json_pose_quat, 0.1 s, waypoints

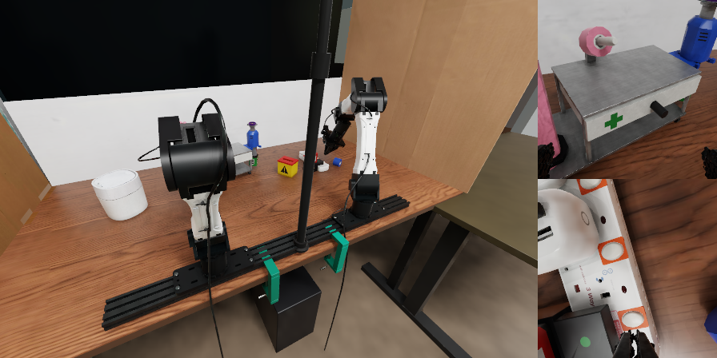R 405 -424 76, 35 12 -93, -24 -95 -21, 0. L 336 167 201, 89 -41 -20, -42 -91 3, 76. Camera -386 284 528, 77 -37 -51, -43 -90 0
{"right": {"position": [0.405, -0.424, 0.076], "rotation": [0.086, -0.973, 0.137, -0.167], "gripper": 0.000}, "left": {"position": [0.336, 0.167, 0.201], "rotation": [0.146, 0.757, -0.155, 0.617], "gripper": 0.076}}

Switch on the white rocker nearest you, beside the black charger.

{"right": {"position": [0.398, -0.419, 0.061], "rotation": [0.108, -0.971, 0.147, -0.152]}, "left": {"position": [0.282, 0.212, 0.210], "rotation": [0.145, 0.760, -0.177, 0.608]}}
